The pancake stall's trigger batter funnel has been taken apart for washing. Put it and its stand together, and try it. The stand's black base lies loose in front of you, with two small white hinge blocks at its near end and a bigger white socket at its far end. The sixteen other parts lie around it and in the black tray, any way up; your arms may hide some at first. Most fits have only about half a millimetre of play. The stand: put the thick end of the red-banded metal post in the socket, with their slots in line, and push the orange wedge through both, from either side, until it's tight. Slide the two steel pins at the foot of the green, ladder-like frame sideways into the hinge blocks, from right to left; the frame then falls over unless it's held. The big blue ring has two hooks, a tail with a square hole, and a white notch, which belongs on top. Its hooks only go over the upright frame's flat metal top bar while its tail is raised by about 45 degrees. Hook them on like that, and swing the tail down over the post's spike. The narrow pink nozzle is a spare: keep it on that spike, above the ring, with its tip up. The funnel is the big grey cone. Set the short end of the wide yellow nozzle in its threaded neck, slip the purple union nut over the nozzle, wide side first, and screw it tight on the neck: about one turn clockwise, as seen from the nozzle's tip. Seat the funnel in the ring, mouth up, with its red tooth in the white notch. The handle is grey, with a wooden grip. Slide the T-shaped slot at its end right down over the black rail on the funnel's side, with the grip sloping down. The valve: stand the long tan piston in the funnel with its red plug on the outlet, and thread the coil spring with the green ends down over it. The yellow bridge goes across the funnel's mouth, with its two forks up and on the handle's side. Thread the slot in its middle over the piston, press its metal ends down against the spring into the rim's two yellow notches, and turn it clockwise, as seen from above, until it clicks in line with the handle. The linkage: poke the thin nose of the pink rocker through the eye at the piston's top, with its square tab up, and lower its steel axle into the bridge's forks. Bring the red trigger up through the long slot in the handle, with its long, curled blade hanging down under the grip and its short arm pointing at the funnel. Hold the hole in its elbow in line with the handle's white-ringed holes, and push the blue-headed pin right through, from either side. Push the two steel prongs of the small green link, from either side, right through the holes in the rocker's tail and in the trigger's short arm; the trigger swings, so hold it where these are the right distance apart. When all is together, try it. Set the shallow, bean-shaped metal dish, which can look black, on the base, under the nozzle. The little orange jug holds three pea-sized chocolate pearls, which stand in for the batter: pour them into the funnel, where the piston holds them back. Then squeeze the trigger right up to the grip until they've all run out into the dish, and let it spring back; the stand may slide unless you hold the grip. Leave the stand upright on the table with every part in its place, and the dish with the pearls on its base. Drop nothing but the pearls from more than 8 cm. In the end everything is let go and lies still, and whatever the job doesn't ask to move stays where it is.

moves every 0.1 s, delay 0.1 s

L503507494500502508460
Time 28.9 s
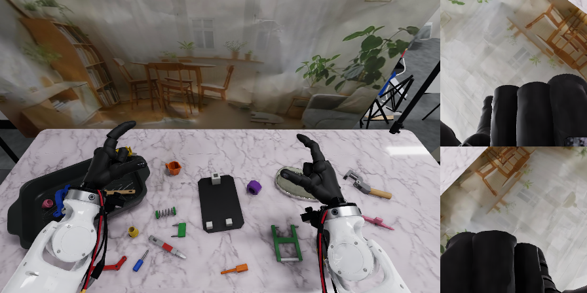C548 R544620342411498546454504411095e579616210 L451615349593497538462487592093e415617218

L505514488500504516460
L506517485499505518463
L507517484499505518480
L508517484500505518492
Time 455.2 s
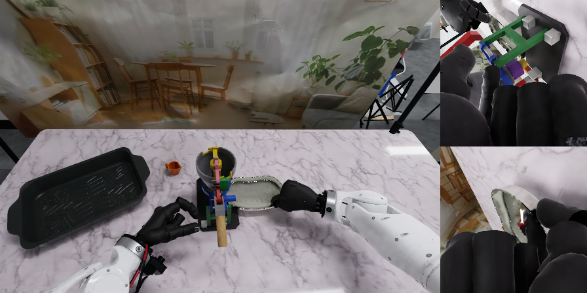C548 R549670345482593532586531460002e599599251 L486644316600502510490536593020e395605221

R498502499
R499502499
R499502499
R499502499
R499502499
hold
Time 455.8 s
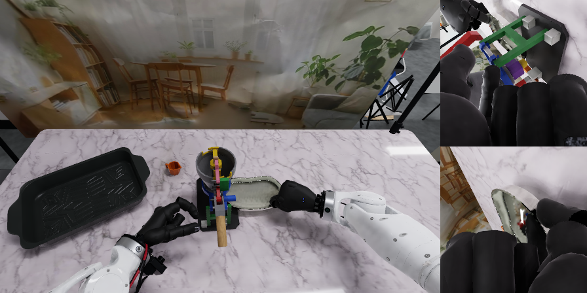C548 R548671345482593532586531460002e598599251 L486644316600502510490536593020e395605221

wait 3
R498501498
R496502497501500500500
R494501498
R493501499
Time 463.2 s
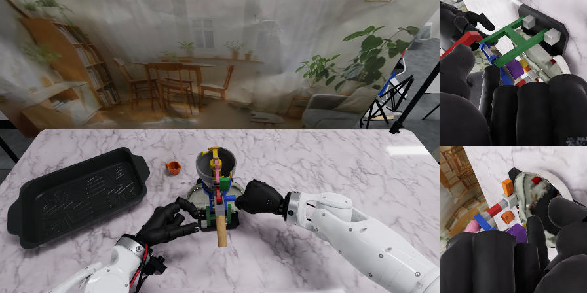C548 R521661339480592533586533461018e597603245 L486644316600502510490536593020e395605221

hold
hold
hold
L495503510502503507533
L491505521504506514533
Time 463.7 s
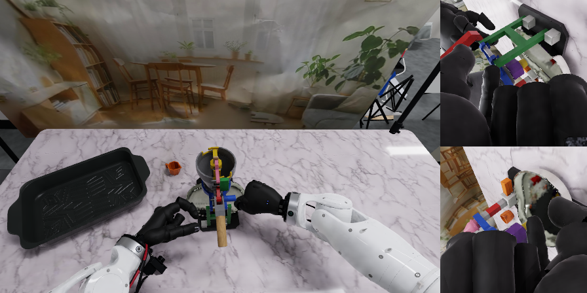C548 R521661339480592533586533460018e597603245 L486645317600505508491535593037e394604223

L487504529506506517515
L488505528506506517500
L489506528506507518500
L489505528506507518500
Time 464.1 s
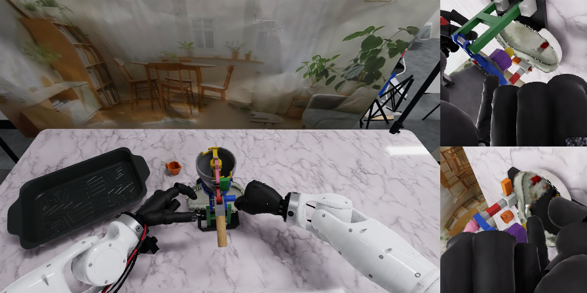C548 R522661339480592533586533460018e598603245 L481647328595530499493525597052e393603231

L488504528505506517500
L488505528505506517500
L488505528506507517500
L489505528506507517500
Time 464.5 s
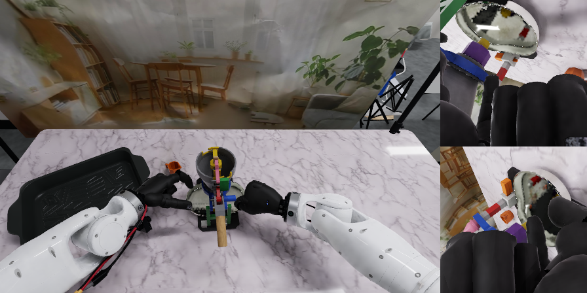C548 R522661339480592533586533460018e598603245 L476649338585553494497516599052e393600241

L490505527505507517500
L490505527505507517500
L490505528505507517500
L490505528505506517500
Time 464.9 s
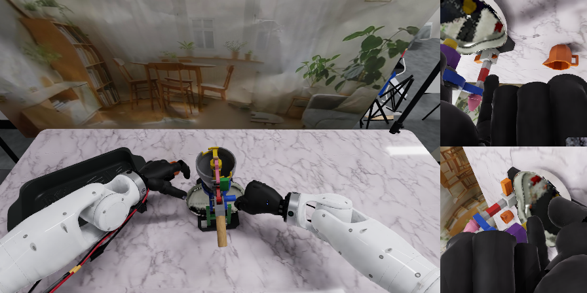C548 R522661339480592533586533460018e598603245 L472652349568573490505509599052e395598251

L490505527505506517500
L490505527505507517500
L489505527505507517500
L489505527505507518500
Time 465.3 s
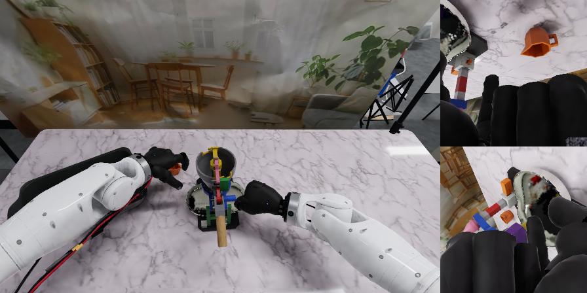C548 R522661339480592533586533460018e598603245 L467654360546588491513503599052e399595261

L489505527505507518500
L490505527506507517500
L494503517503503510500
L495503514502503509500
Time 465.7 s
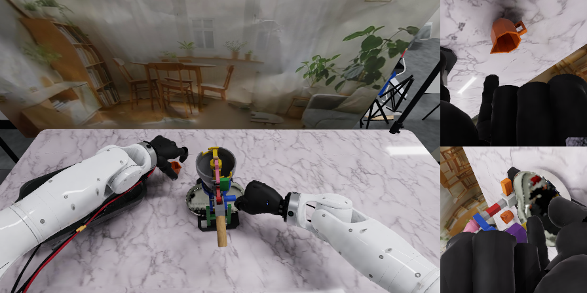C548 R522661339480592533586533460019e598603245 L464656369526596494521500598052e404592269

L493504516503504511500
L493503517503504510500
L496502509502502506500
L497502508502502505500
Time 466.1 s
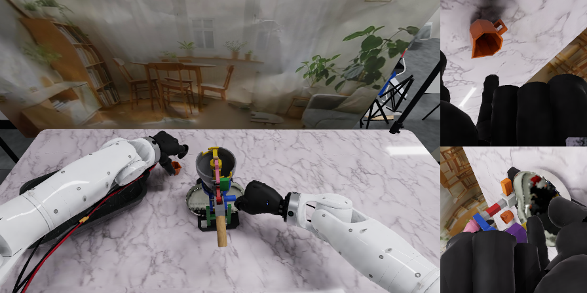C548 R522661339480592533586533460019e598603245 L461657374513599497525500597052e407591273

L497502508502503505500
L498501508501502505500
L498501508501502505500
L498502507501502505500
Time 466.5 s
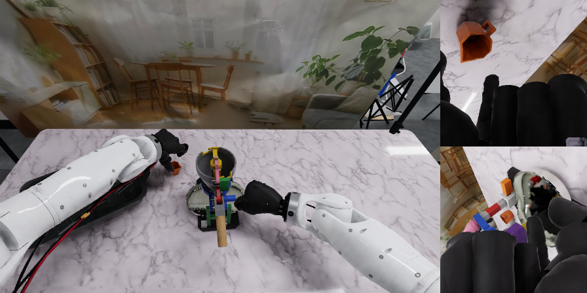C548 R522661339480592533586533460019e598603245 L460658377506600498529500596052e410590275

L497502507502502504500
L498502507502502504500
L499501504501501503500
hold
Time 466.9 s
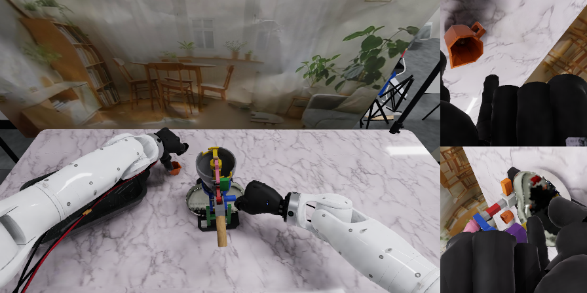C548 R522661339480592533586533460019e598603245 L459659380501600500531500595052e411589277

hold
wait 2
L497510502
L495520503
L493524502
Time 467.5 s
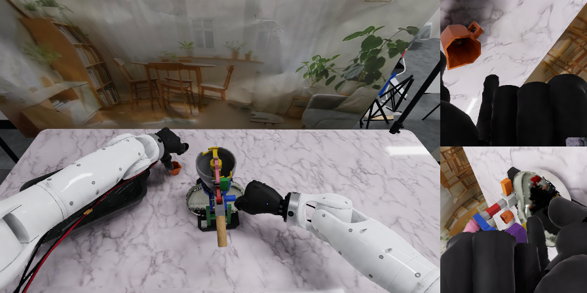C548 R522661339480592533586533460019e598603245 L458662381500600501531499595052e413590277

L493522500
L496514500
L497512500
L497511500
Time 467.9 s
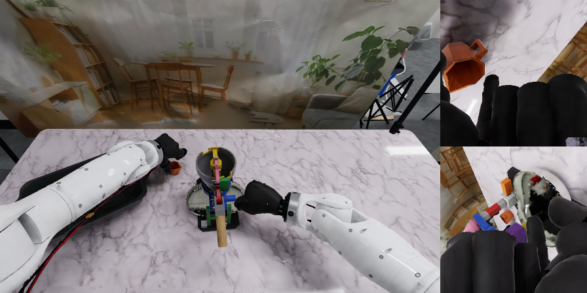C548 R522661339480592533586533460019e598603245 L457668381500600501531499595052e417591278

L496511499
L497509499
L499508500
L502505499499500500493
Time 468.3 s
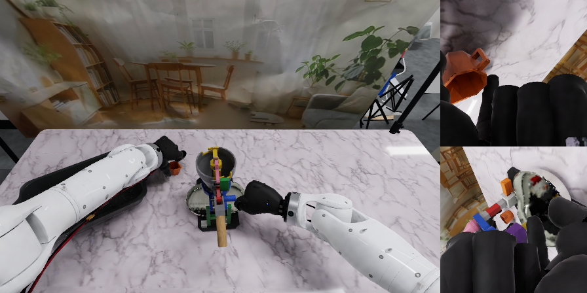C548 R522661339480592533586533460019e598603245 L456671382500600501531499595052e419592278

L505502497499500500493
L506500497
L505500498
L503501498
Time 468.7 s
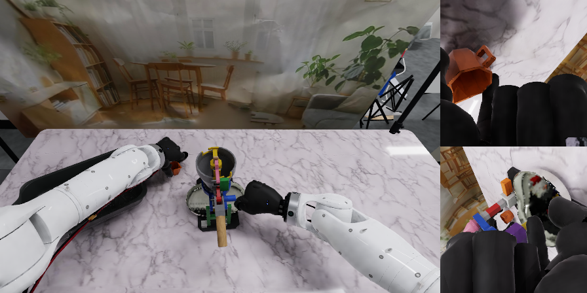C548 R522661339480592533586533460019e598603245 L457671381500600500531500595049e419592278

L502501499500500500476
L501501499500500500476
L500501499500500500490
L500501499500500500490
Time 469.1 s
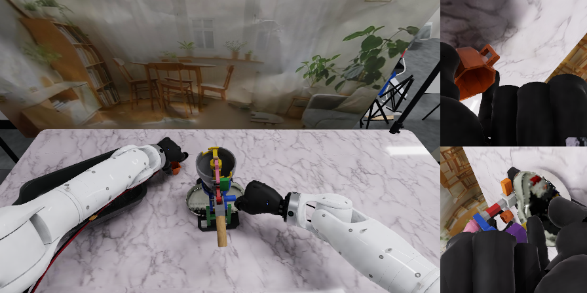C548 R522661339480592533586533460019e598603245 L458671381500600500531500595038e419592278

L501501499500500499490
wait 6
L499489499
L499476499
L502475491501499500490
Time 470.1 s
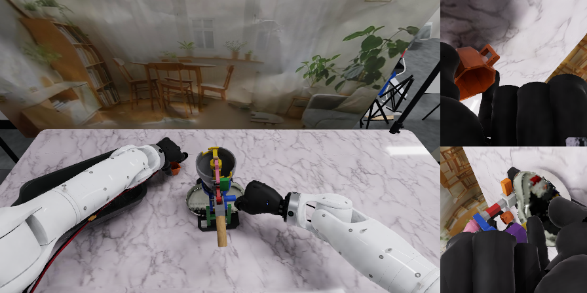C548 R522661339480592533586533460019e598603245 L457668380500600499530501595038e416592276

L507479482501498500490
L509492470500498500490
L510497466500497499490
L508500472
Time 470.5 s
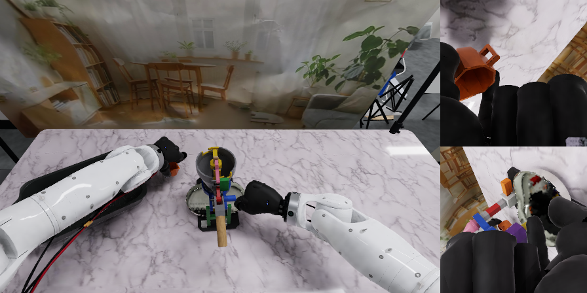C548 R522661339480592533586533460019e598603245 L458664370500600500525500597038e407592271

L507500472500498500490
L506499468501496500490
L507500472
L507501471500498500490
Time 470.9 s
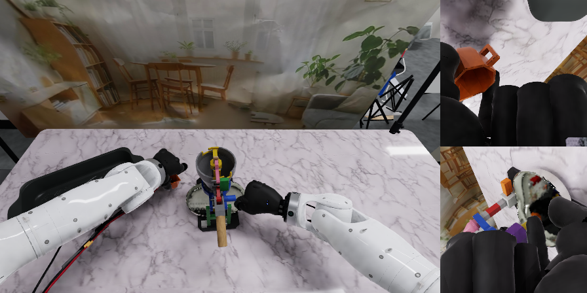C548 R522661339480592533586533460019e598603245 L461664358500600500522500598038e401594265

L506500468500496501490
L507502472499497500490
L507501471500498500490
L505500468501496500490
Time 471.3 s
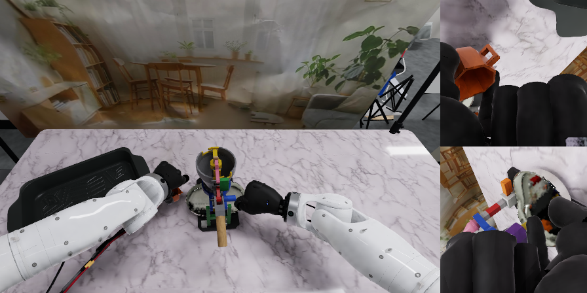C548 R522661339480592533586533460019e598603245 L462664348499600500516500599038e398595260

L507502471
L507502472499498500490
L504501473500497500490
L506501473500498500490
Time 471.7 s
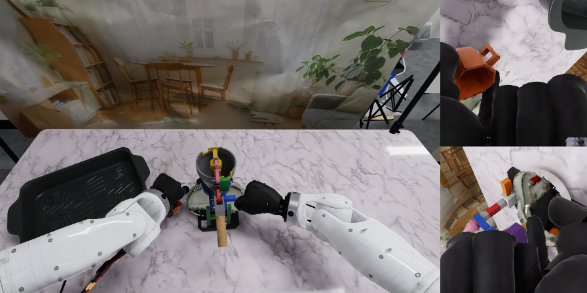C548 R522661339480592533586533460019e598603245 L464665336500600500511500599038e395596255

L504501482
L504502487500499500490e500505492
L502503488e501506492
L503503488500498499490
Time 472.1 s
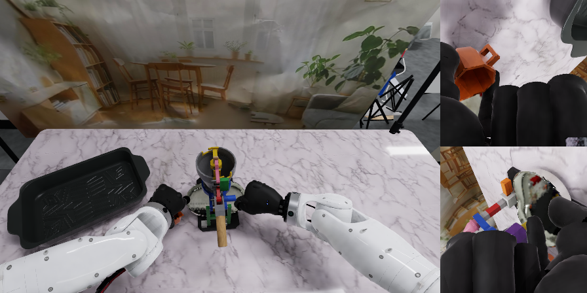C548 R522661339480592533586533460019e598603245 L465666329499600500509500600038e395597252

L502501492
L501501495
L501503498
L500506499
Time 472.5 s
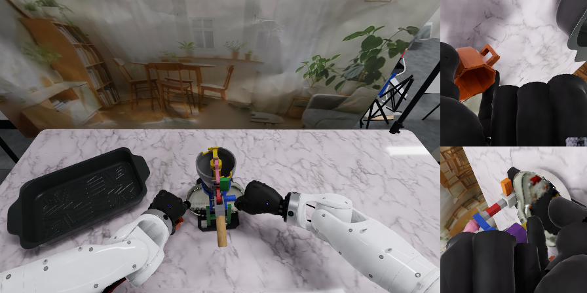C548 R522661339480592533586533460019e598603245 L465667326500600500508500600038e395598251

L500507500
L500507500
L501504500
L501502501
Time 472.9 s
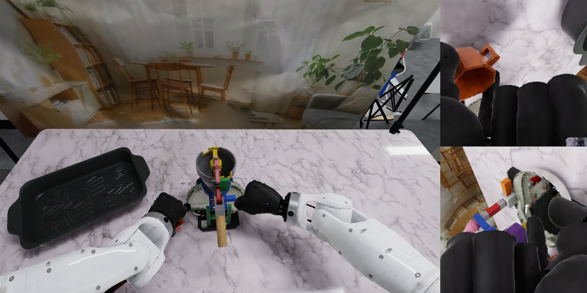C548 R522661339480592533586533460019e598603245 L465670326500600500508500600038e395599250

hold
hold
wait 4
L500501500
L499503500
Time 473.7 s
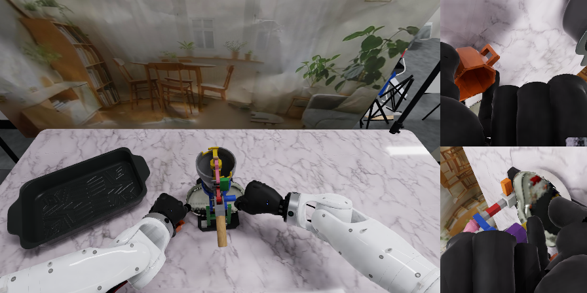C548 R522661339480592533586533460019e598603245 L466670326500600500508500600038e396599250

L499505500
L499506499
L499504498
L499502499
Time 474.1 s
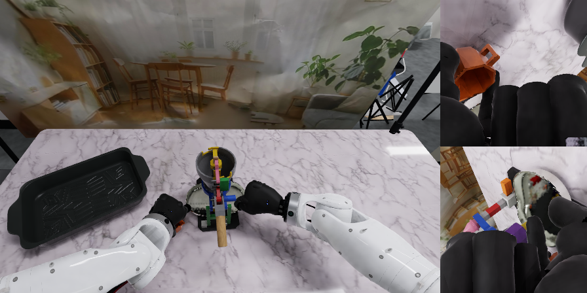C548 R522661339480592533586533460019e598603245 L465671327500600501508499600038e396599250

hold
hold
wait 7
L500501499499500500514
L500501499499500500510
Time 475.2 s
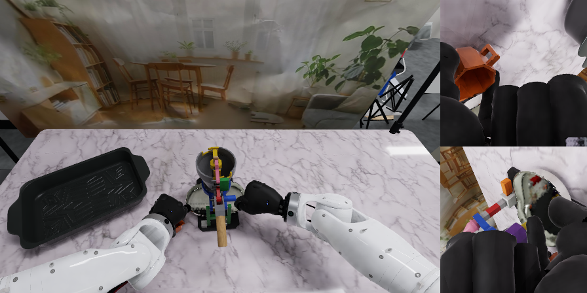C548 R522661339480592533586533460019e598603245 L465671327500600500508499600038e396599250

hold
hold
hold
hold
L498499501500500500511
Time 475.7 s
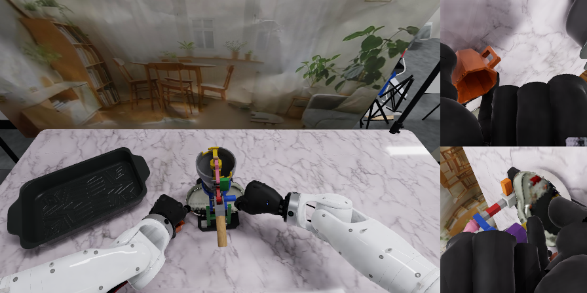C548 R522661339480592533586533460019e598603245 L465672326500600500508500600041e396599250

L497499501500500500511
L494499501500500500506
L494499502
L497500502500500492500
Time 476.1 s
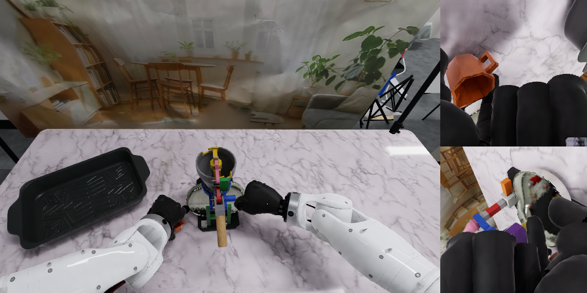C548 R522661339480592533586533460019e598603245 L463672326500600499508501600050e394598249

L500501502499500485500
L496502502499500484500
L497502503500500483500
L497503502499500483500
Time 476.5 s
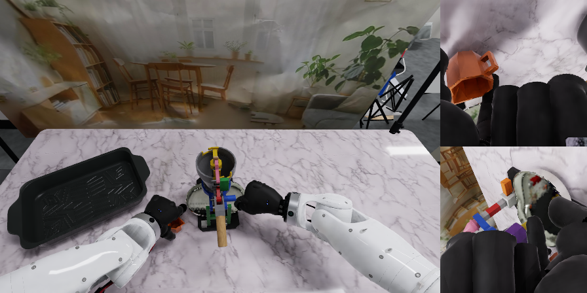C548 R522661339480592533586533460019e598603245 L464673326524597497509501600050e391597245

L496503502499499483500
L497502502499499483500
L497503501499500484500
L497503502499500483500
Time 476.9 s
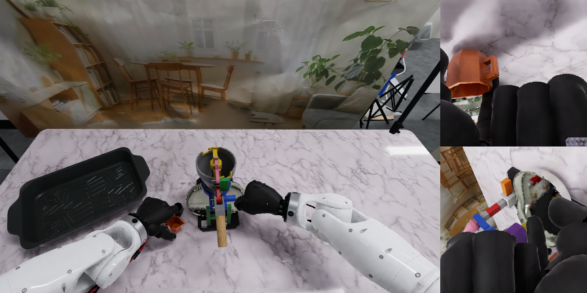C548 R522661339480592533586533460019e598603245 L465674326548588495510500599050e390597240

L497504502498499483500
L498504502498499483500
L499503502499500483500
L497503502500499491500
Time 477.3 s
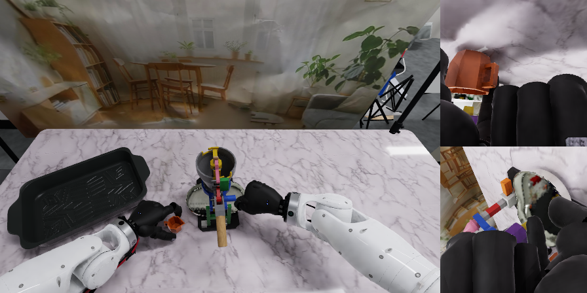C548 R522661339480592533586533460019e598603245 L465674326569572492511500599050e391599239

L497502502
hold
L500498501
L500498501
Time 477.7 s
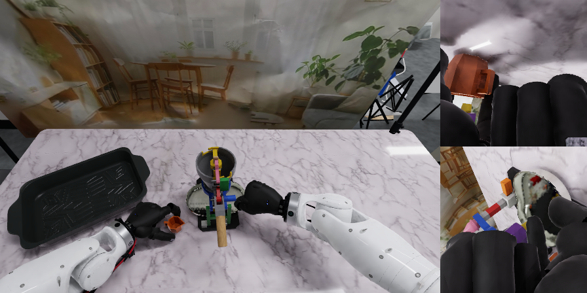C548 R522661339480592533586533460019e598603245 L464675327570571493510500600050e391600238

L500498501
L500498502
L500498502
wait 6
L503496500500499500495
L505492500500498499495
L504494499500499499495
L502499498
L500501498500500501479
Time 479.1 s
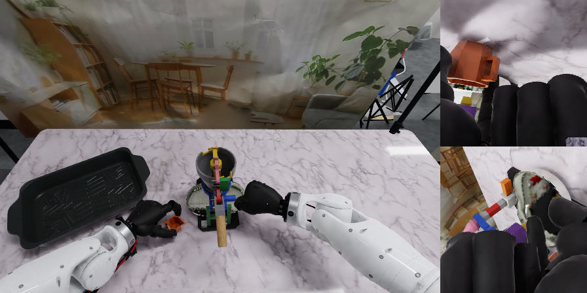C548 R522661339480592533586533460019e598603245 L466673327571570495508499600045e391599238

L500501498499500501480
L499502499499501501490
L499502499500501500490
L499502499500500500490
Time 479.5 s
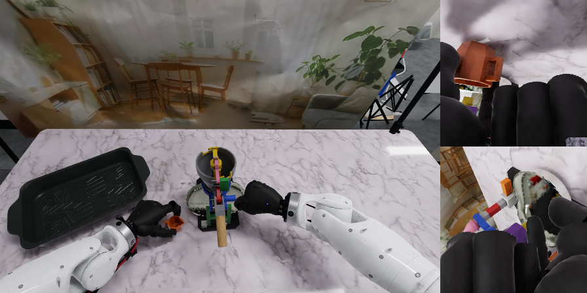C548 R522661339480592533586533460019e598603245 L466672327571570495508499600038e391599238

L499502499
L500502499
L500502499
L500502499
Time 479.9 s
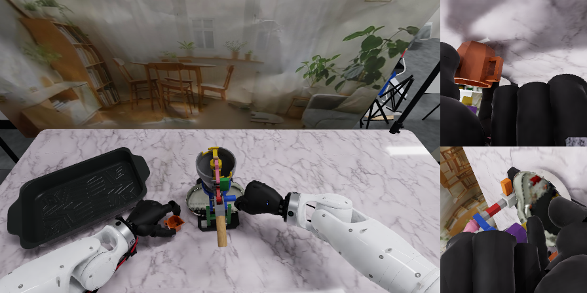C548 R522661339480592533586533460019e598603245 L466672327571570495508499600038e391599238

L500502499
L500502499
L499501499
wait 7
L498488499
L497475499
L499463505501502499490
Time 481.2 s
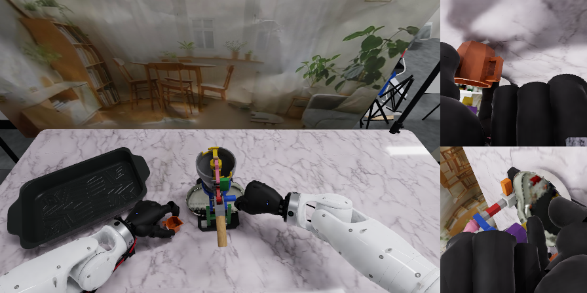C548 R522661339480592533586533460019e598603245 L464669326570571494508501600038e389597237

L502459507501504499490
L502455512501506499490
L504452515502508499490
L503450518502508499490
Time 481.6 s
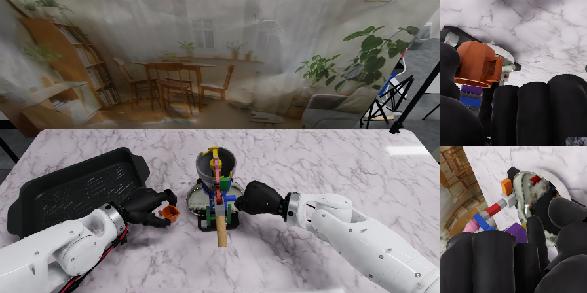C548 R522661339480592533586533460019e598603245 L465654329570571488516502599038e384590239

L503450517502508499490
L503450518502509499490
L504450517502509499490
L503450518502508499490
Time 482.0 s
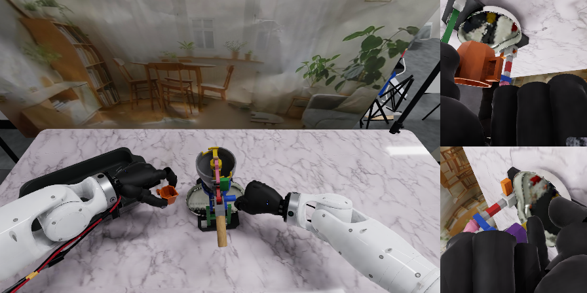C548 R522661339480592533586533460019e598603245 L465636334568570479528502596038e382585243

L503450517502508499490
L504453519502508499490
L506456520502507499490
L513469523502504499490e515508523
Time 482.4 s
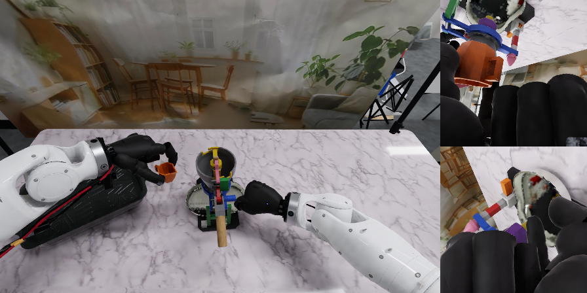C548 R522661339480592533586533460019e598603245 L467619340565570471539502592038e384583250

L518480524502502499490e519511524
L517488519
L513492516
L512497513
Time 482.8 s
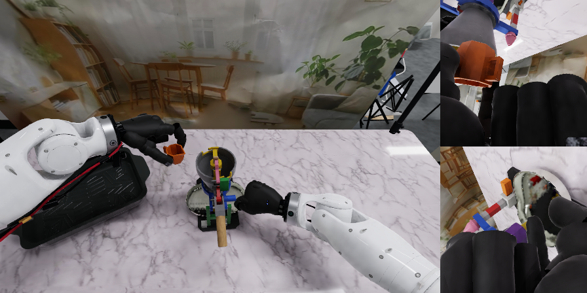C548 R522661339480592533586533460019e598603245 L473614348565570471541500591038e389586257

L511498511
L509498509
L508498507
L507498506
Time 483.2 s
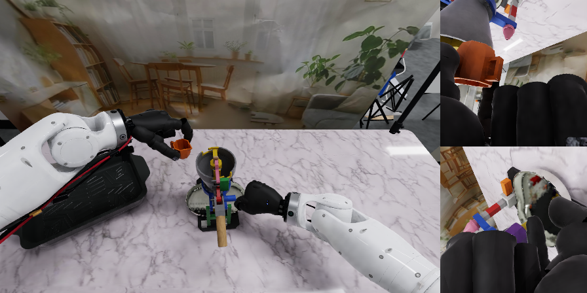C548 R522661339480592533586533460019e598603245 L476614351565570471541500591038e392587261

L507498507
L507498507
L507498506
L505498504
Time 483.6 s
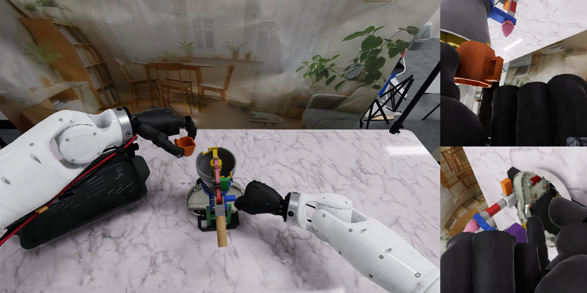C548 R522661339480592533586533460019e598603245 L478614353565570471541500591038e394588263

L502498502
L501498501
L501498501
L502498501
L501498501
L501498501
L502498501
L502498501
L502497501
L501498501
L502498501
L502498500
L502498500
L502498500
L502497500
L502498500
L502498500
L502498501
L502498501
L501498500
L501498500
L502498500
L502498500
L502498500
L502498500
L502496500504501507490
L502495500507501514490
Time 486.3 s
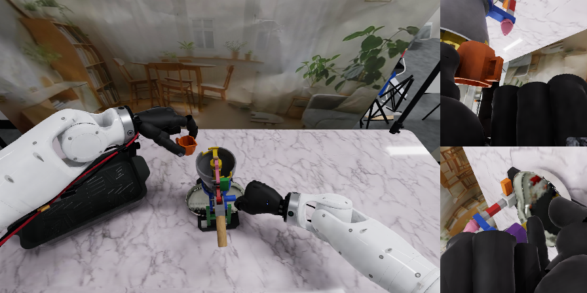C548 R522661339480592533586533460019e598603245 L479614354562573472541501591038e395587264

L503492500509501517490
L502493499509501517490
L502493498508501517490
L502493499508501517490
